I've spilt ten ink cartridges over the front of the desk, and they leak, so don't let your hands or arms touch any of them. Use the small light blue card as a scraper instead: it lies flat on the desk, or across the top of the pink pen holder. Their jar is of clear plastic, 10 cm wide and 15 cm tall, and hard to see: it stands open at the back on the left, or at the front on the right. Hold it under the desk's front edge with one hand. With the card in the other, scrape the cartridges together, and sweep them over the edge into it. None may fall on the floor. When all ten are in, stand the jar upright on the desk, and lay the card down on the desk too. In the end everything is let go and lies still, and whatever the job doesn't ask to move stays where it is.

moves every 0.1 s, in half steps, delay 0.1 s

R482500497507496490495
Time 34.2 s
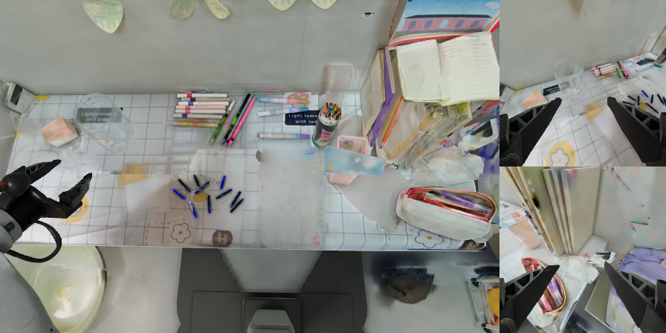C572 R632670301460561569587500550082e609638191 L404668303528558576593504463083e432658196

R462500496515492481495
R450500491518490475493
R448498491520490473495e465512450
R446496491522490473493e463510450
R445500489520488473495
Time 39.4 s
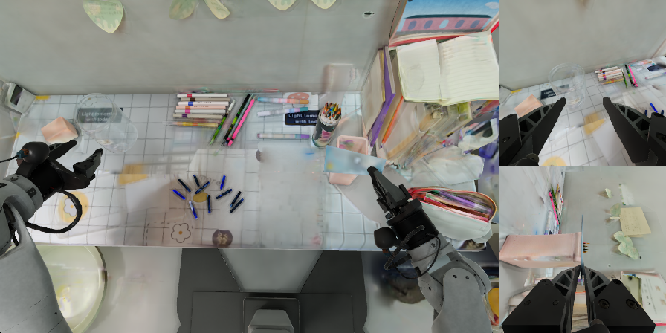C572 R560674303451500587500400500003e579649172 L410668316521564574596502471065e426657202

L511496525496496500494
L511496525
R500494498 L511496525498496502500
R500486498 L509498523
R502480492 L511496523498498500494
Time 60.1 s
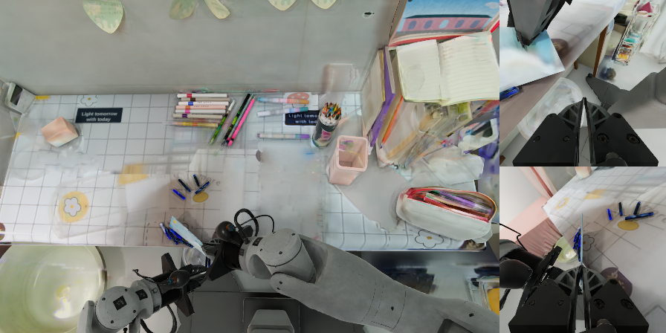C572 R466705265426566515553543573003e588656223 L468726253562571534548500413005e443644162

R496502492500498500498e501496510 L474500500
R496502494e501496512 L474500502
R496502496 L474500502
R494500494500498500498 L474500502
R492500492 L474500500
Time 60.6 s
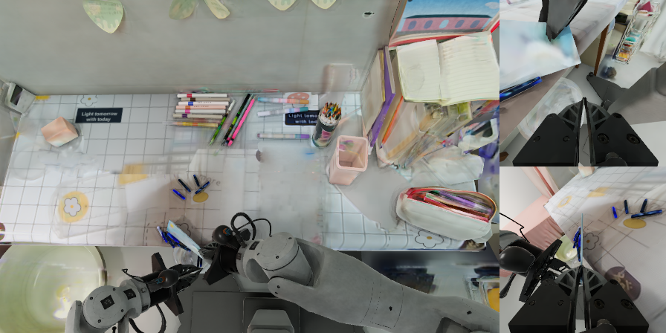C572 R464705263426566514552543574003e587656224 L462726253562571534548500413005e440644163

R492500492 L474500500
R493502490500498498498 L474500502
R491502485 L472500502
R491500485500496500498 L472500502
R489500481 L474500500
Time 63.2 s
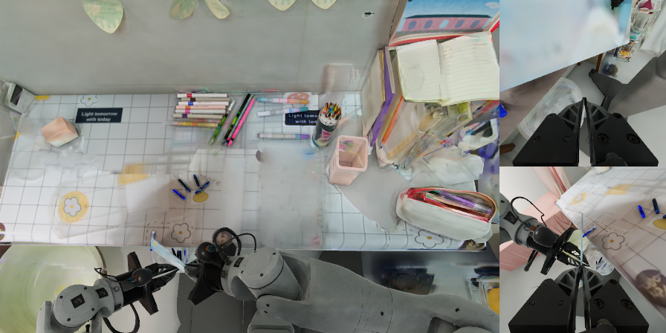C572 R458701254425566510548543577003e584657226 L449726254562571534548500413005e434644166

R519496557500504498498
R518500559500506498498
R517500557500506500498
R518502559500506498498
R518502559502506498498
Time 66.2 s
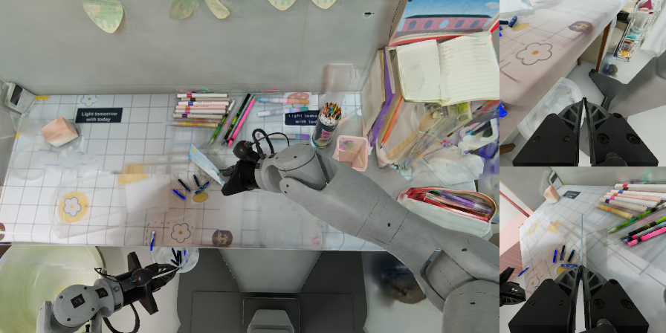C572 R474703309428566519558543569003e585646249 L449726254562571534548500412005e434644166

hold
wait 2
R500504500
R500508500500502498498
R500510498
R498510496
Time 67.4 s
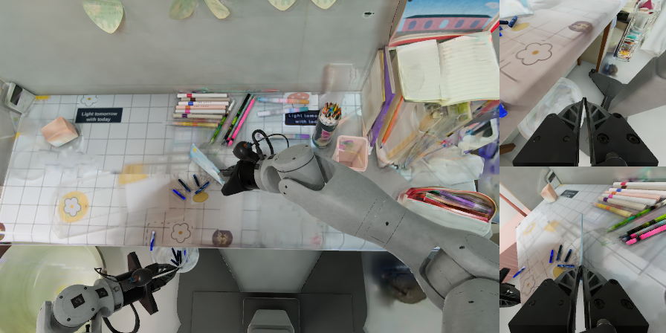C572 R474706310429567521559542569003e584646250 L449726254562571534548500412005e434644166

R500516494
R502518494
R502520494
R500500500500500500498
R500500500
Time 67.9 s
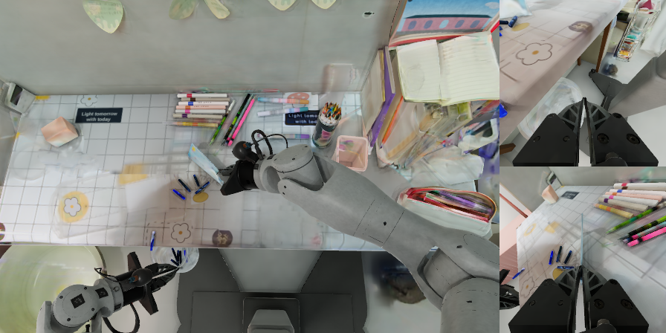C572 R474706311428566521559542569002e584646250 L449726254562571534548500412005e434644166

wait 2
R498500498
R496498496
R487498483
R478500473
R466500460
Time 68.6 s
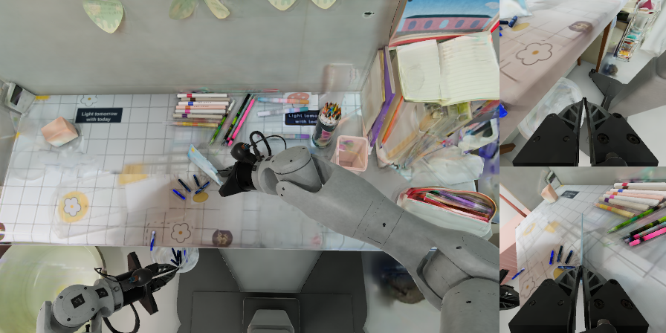C572 R472706309428566522559542569003e583647249 L449726254562571534548500412005e434644166

R461500454
R459500449
R459500451
R461500452
R461500452
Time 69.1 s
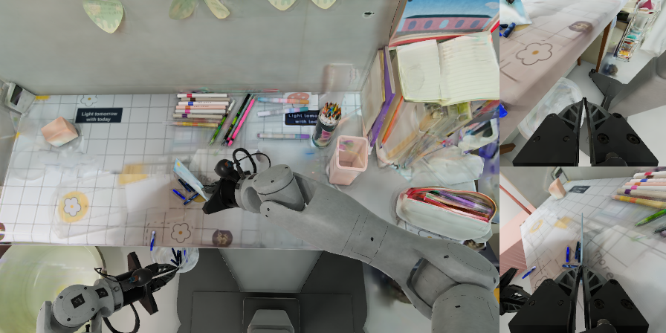C572 R463706298429567522560542569003e579651245 L449726254562571534548500412005e434644166

R461500452e477522475
R463500456e477522475
R476500468
R481500477
R481500477
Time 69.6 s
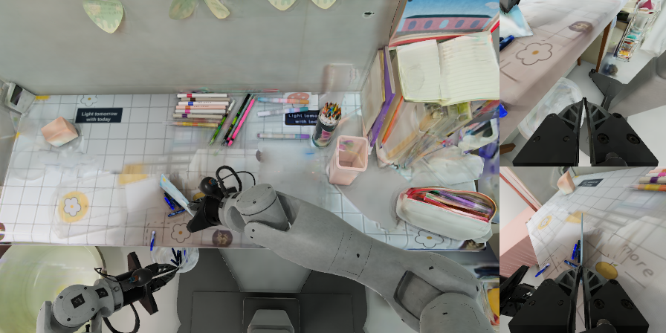C572 R456706291428566521559542569003e575655242 L449726254562571534548500412005e434644166

R479500475
R485500481
R491500487
R491500487
R489500487
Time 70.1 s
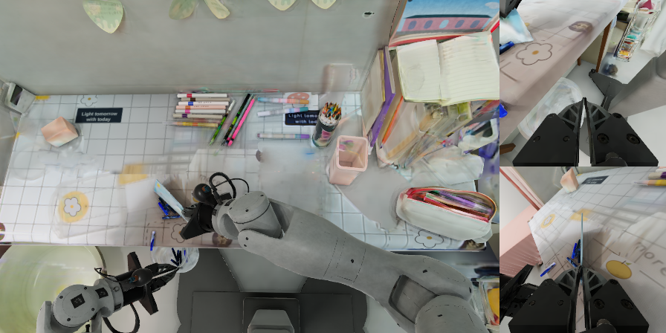C572 R453706287428566521559542569003e573656240 L449726254562571534548500412005e434644166

R489500485
R491500485
R489500485
R491500489
R496500494
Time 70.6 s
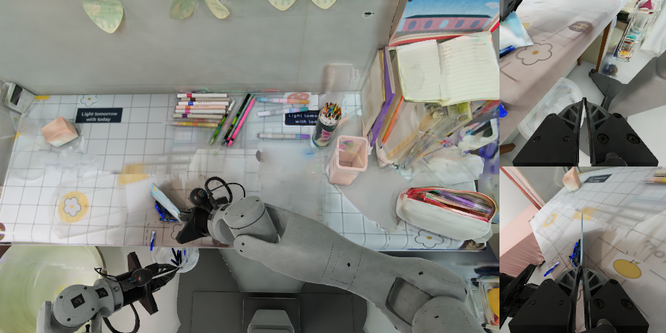C572 R451706284428566521559542569003e572656240 L449726254562571534548500412005e434644166

hold
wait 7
R496500496 L500498498502498498496
R492500492498496500498
R485500485498494500498 L498502496
R485500483500494500498 L496502498
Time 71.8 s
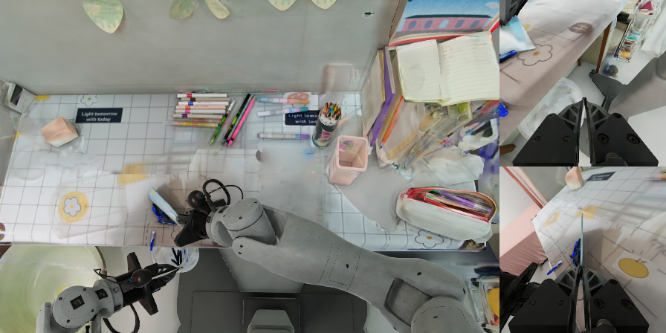C572 R450706283428566519558543569003e571657239 L449726253562570535549500413005e434644165

R483500481500494500498 L492500500
R483500481500494500498 L490498499
R483500481500492498498 L488498499
R483500483500492498498 L488500499
R483500483500494500498 L488500501
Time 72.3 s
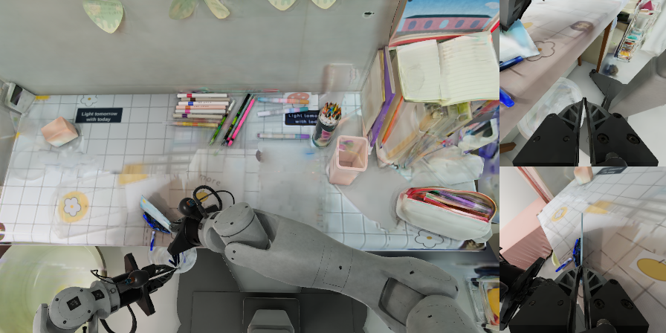C572 R446706278427567515554543573003e568657240 L447726253562570535549500413005e434644166

R485500481500494500498 L486498501
R485500479500494500498 L484498501
R483500481500494500498 L484500501
R485500481500494500498 L488500503
R485500479500494500498 L490498503
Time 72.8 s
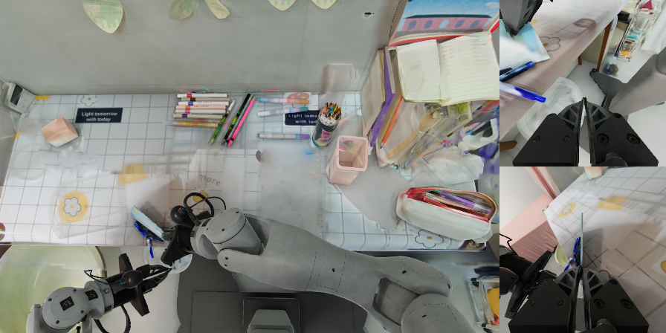C572 R442706272426567512550543575003e566657240 L443726253562570535549500413005e432643166

R485500481500492500498 L492498502e486492499
R485500481500492500498 L494498500e486492499
R489500487 L494502496
R491500485500496500498 L494502498
R491500485 L486500499
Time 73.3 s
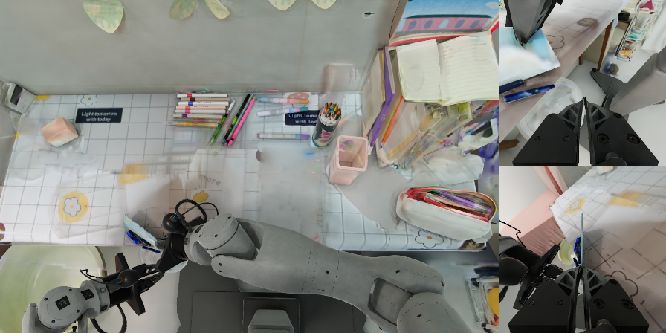C572 R438706268426566508546543578003e564657241 L441726253562571535549500413005e430643167

R491500485500496500498 L478498501
R491500485500494500498e493496510 L474498502
R491502485 L474498502
R489500487502496500498 L474498502
R489500485500494500498 L472500502
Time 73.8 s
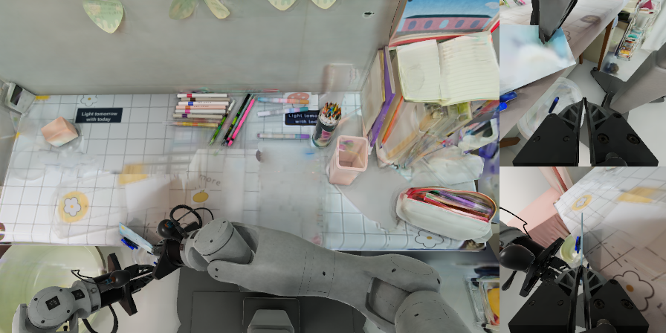C572 R436706264425566505544543579003e563657241 L436726253562570535549500413005e427642168

R489500483 L474500502e476490507
R491498485500496498498 L474498502e474488506
R489500479500494498498 L480500497
R487500477500494500498 L486502497
R491494485 L492500500
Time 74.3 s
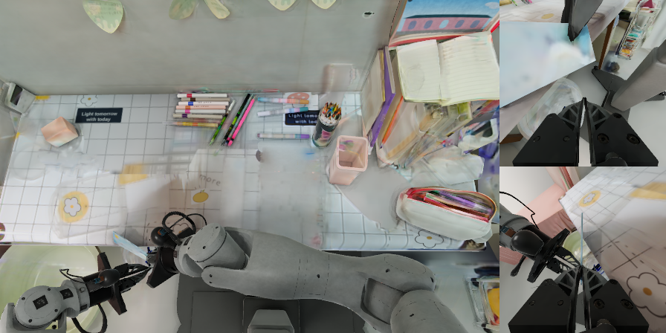C572 R433706258426567502540542581003e561657242 L430726253562570535549500413005e423641170

R496490494 L498498502
R502486504e505492514
R505486514e509488521
R511488523 Le490490497
R513488519 Le488490497
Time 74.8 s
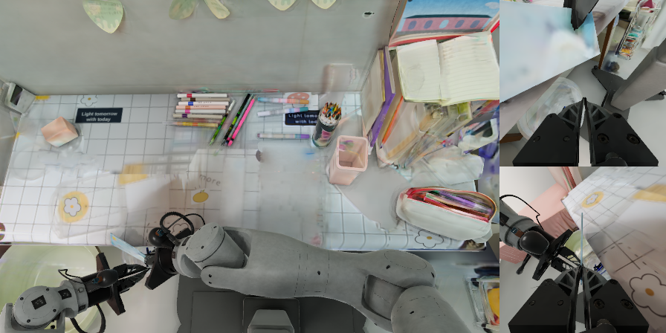C572 R434703259426567501539542581003e562656244 L430726254562570536550500413005e422641171

R515488521
R515490523
R517492521
R517492521
R517492521
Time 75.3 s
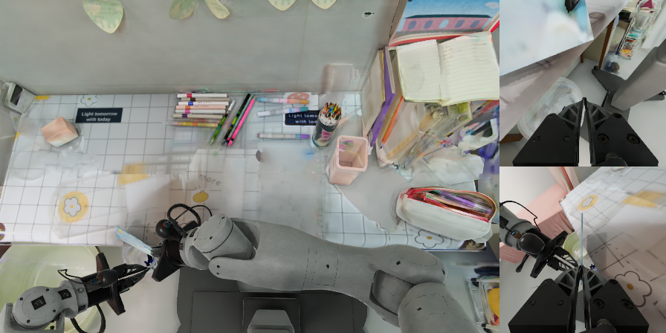C572 R438702263426567501539542582003e565655246 L430726253562570535549500413005e421640170

R515492519e517484521
R509494515e513486521
R509496513
R508498508
R508498508
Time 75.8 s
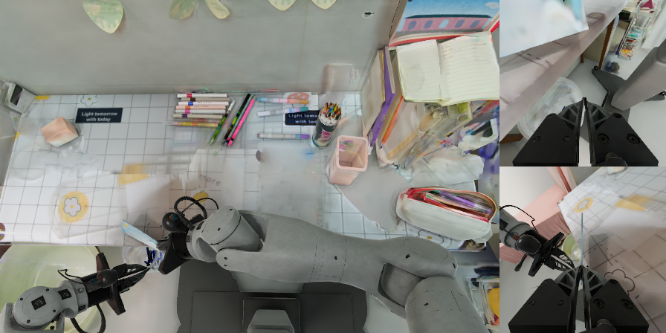C572 R441701266426567501540542581003e568652248 L430726253562570535549500413005e421640170

R507496510
R506494508
R503494510
R505494510
R505496510e507488514
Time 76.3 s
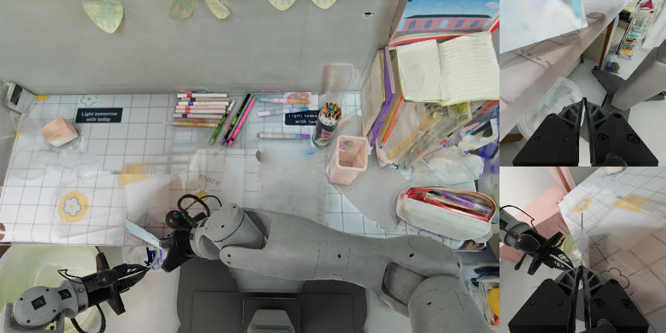C572 R443701267426567501539542582003e569652249 L430726253562570535549500413005e421640170

R502496506e505490514
R502498504
hold
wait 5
L498500494
L499500490500500502496
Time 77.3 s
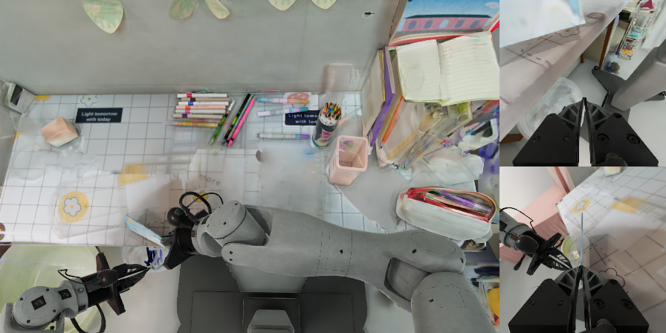C572 R443700268426567501540542582003e570650251 L430726253562570535549500413005e421640170

L497500478
L498500468
L498502462
L498500462
L498488468
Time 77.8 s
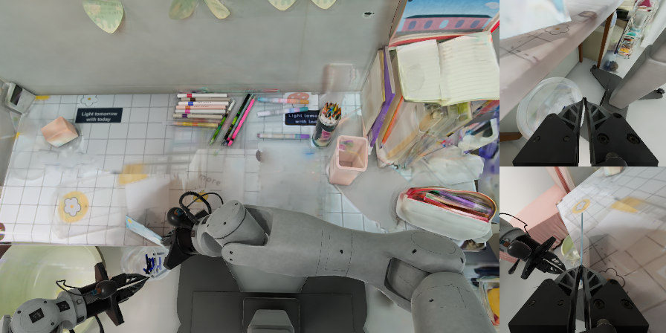C572 R443700268426567501539542582003e570650251 L430726246562571535549501413005e422636165

L498478474
L499456480
L499436484
L499412490
L498398494
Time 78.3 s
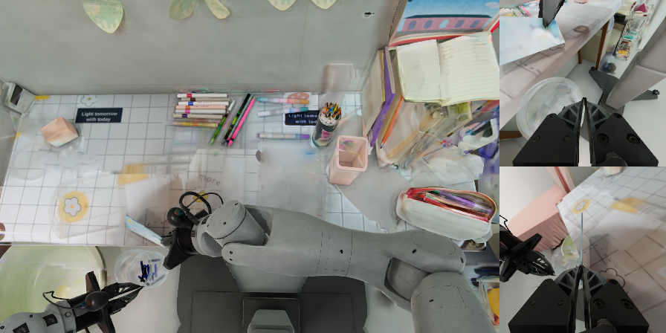C572 R443700268426567501539542582003e570650251 L430712242562570535549500413005e423628159

L496390494
L496388494e492432469
L496392494e494434474
L496398492
L496414496
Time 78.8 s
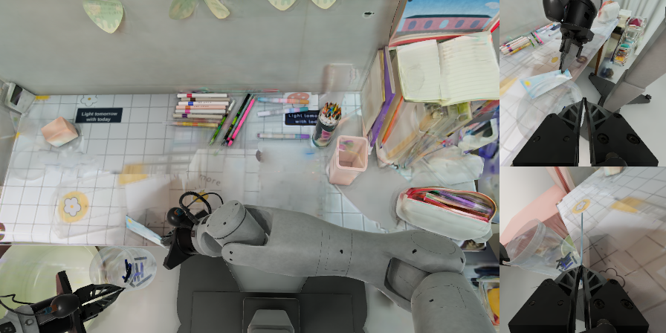C572 R443700268426567501539542582003e570650251 L430683242562570535549500413005e423615152

L496430498
L498450502
L498466506
L498484504
L498496500
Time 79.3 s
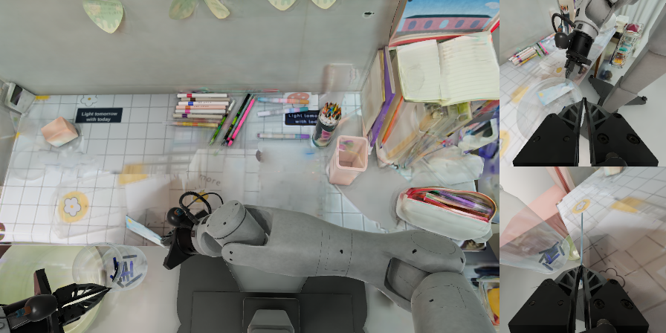C572 R443700268426567501539542582003e570650251 L430671243562570535549501413005e423611150

hold
hold
R506502506498500502498 L498498508
R513502511496500502498 L499498516
R521506519496502502498 L499496524
R519504521494502502498 L498496526
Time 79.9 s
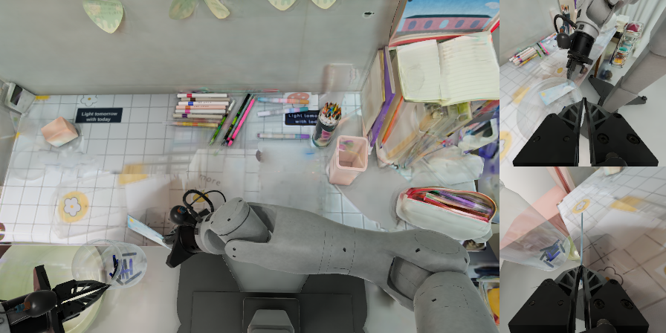C572 R445700269424565499538545581003e572649251 L430671245561571535549500413005e421611151

R521506521494502502498 L498498526
R521506521494502504498 L498500526
R523506523494502502498 L498500526
R521506523496502502498 L500500526
R519504521496502502498 L500502526
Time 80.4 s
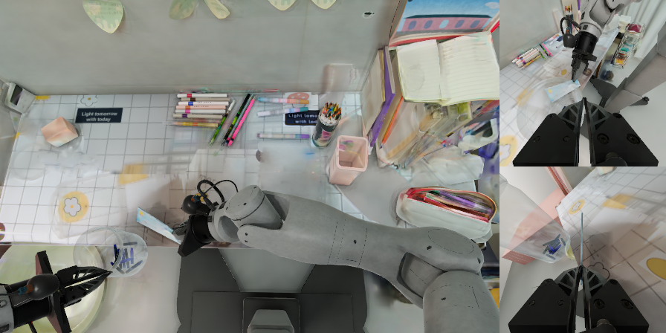C572 R449701273423563496537551578003e576648252 L430671251561571535549500413005e417613155

R521506521494502502498 L498502526
R521504521494502502498 L498500526
R523506523494502502498 L498500526
R521506521494502504498 L498502526
R523506523 L498502526e477496519
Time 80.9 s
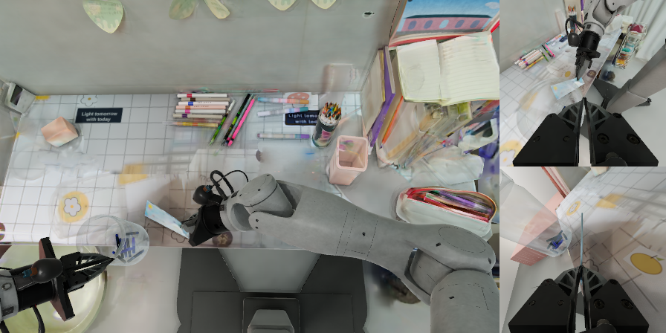C572 R454702277421561493536556574003e579646252 L430671257561571535549500413005e412614159

R521506521496502502498 L498500526e477494519
R519504521494502502498 L499502522
R521506523494502502498 L499502524
R523506521494502502498 L498502526
R523506521494502502498 L498502526
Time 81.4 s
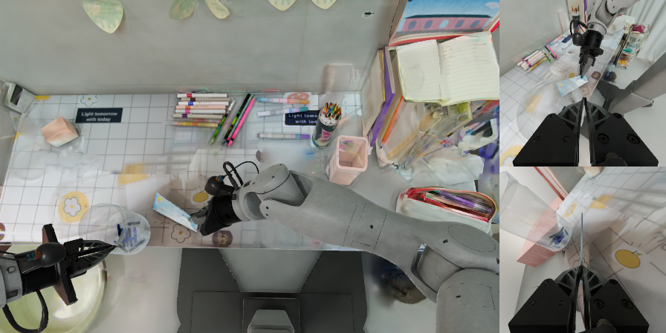C572 R459703282419558490535561571003e581644253 L430671264561571535549500413005e407614164

R521504521494502502498 L498500526
R519508519 L498500526
R517510517498502502498 L498502526
R511514513 L498506526
R509518511 L499508524
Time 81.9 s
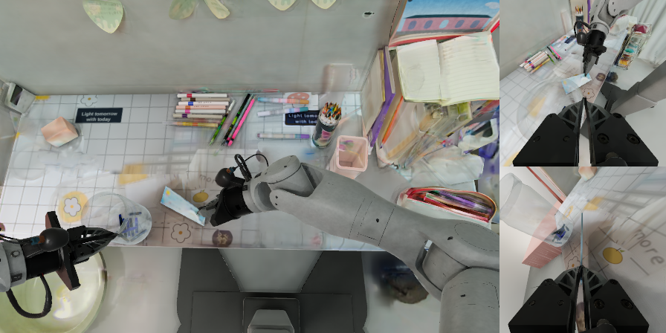C572 R463704286418556489535565568003e582643254 L430672270561571535549500413005e403615169

R506512504 L499504514
R502508502 L499504512e487492511
R502508500 L499508514e487492513
R502508500 L497510510
R502506500 L498506508
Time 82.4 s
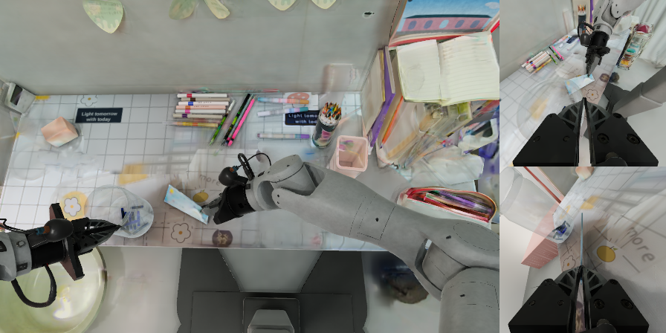C572 R464706286418556489535564568003e582643254 L430674273562571535549500413005e400614173

L498504508
L500506506
L498508508
L498506506
L498504504
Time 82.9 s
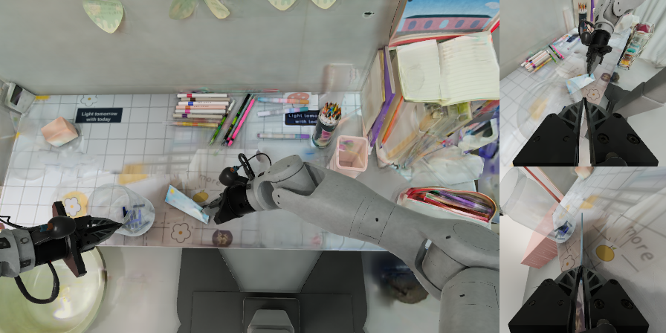C572 R464706286418556489535564568003e582643254 L430675274562571535549500413005e399614174

L498504504
L498504504
L498502504
hold
hold
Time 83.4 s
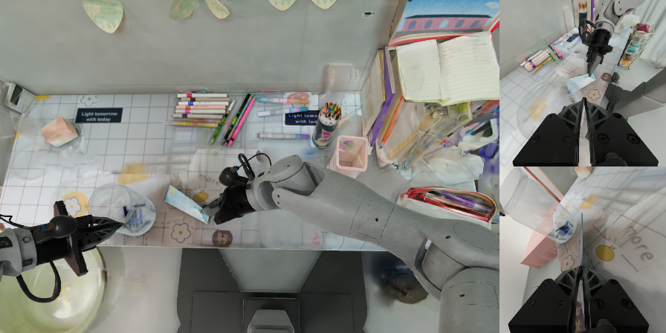C572 R464707286418556489535564568003e582643254 L430676274562571535549500413005e399614174

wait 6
R500500500500500500514 L500500500500500500514
R500500500500500500512 L500500500500500500512
R500500500500500500508 L500500500498500500508
hold
hold
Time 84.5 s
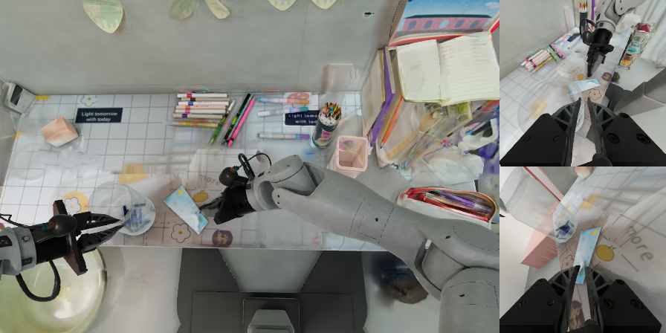C572 R464707286418556489535564568013e582643254 L430676275561571535549500413016e399614175

hold
R504496500500500500507 L500500498500500500512
R506492500500500500506 L500500498500500500512
R512488503500500500510 L500496498500500500511
R516482505500500500507 L500490500500500500505
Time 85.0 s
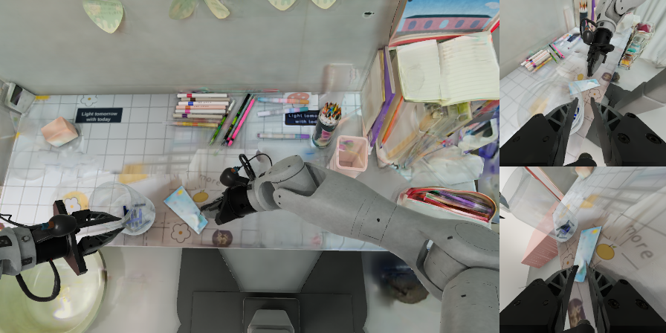C572 R465706286418556489535564568022e584643253 L430676275561571535549500413029e399614175

R517480509500500500508 L500482500500500500505
R515478509500500500505 L498476498
R514478507500500500507 L496476498
R514478507502500500505 L494476496
R514474507502502500505 L492476494
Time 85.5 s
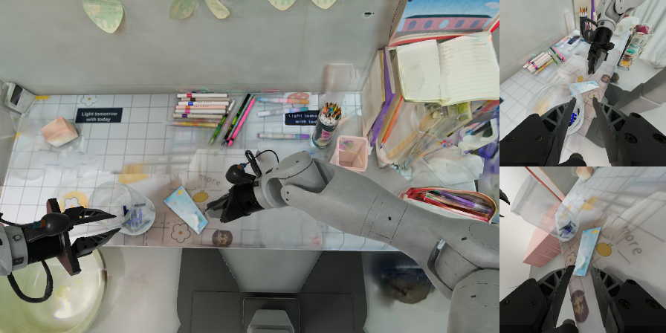C572 R469702286418556488535565568033e587641253 L429670274562571534549500413034e399614174

R512472507 L490478493
R508470506 L490478495
R506470506 L490478495
R504470506 L488480493
R502470506 L487482491e500484492
